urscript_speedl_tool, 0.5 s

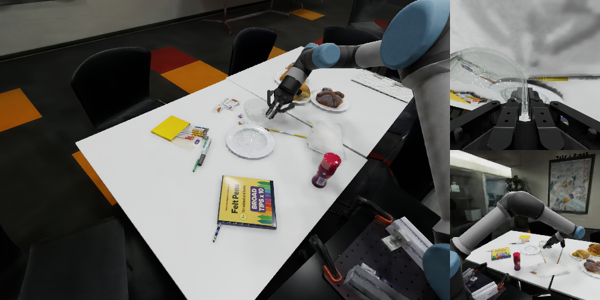R 222 550 756, -51 70 -50, 81 18 -56, 8. Camera 605, 5 71 70, 100 -7 0

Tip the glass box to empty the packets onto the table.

speedl(in_tool([0.001, 0.000, 0.001, 0.00, 0.00, 0.00]), a=5)
rq_move(255)
